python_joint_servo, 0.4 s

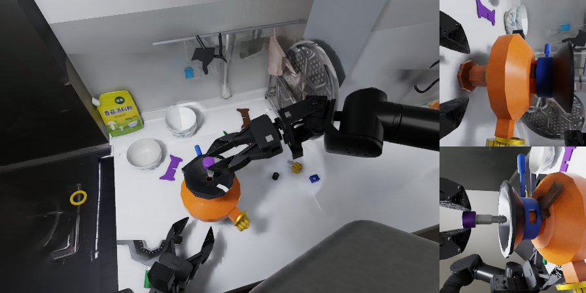R joints -95 -57 97 -111 105 -11 -36, 428 25 278, -1 93 -36, -100 -1 1, 27. L joints -72 58 -142 -117 42 -40 48, 363 83 61, 78 -59 -21, -61 -80 0, 67. Camera 143 81 766, 54 -15 -83, -26 -97 0
right.servo_j([-1.652, -0.991, 1.687, -1.935, 1.832, -0.190, -0.627])
right.gripper.move(0.027)
left.servo_j([-1.262, 1.011, -2.475, -2.048, 0.739, -0.693, 0.846])
left.gripper.move(0.067)

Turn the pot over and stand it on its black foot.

right.gripper.move(0.000)
left.servo_j([-1.255, 0.944, -2.437, -2.001, 0.802, -0.691, 0.833])
left.gripper.move(0.066)
